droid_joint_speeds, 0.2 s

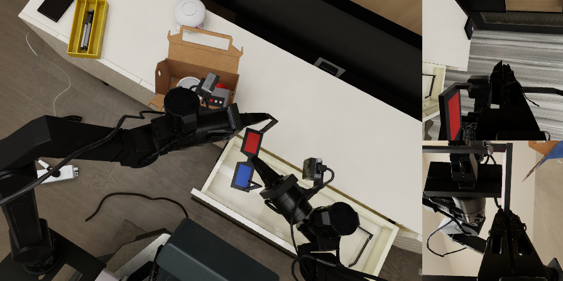R joints 32 105 -48 -69 45 79, 383 4 240, 33 94 5, -10 9 -99, 5. L joints -37 97 -65 -41 -8 -70, 460 30 283, 68 -71 -19, 12 -14 98, 0. Camera 277 43 869, 15 9 -98, 51 -86 0

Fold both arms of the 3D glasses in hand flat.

[0.00, 0.00, 0.00, -0.01, 0.00, 0.00, 1.00, -0.29, -0.04, 0.21, -0.17, 0.31, 0.05, 1.00]
